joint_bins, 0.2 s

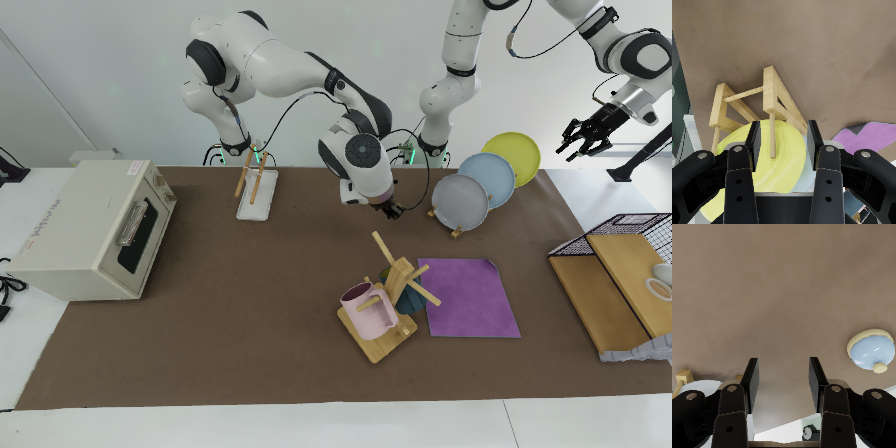R joints 26 32 19 -84 15 115 82, 454 133 120, -28 29 -91, -70 -72 -1, 43. L joints 28 -9 27 -124 -20 96 -39, 286 722 196, 18 -49 -86, 97 25 6, 41. Camera 986 -42 792, -59 4 -81, 3 100 3

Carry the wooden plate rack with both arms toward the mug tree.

134 138 128 136 130 135 138 121 132 124 129 115 125 137 119 123
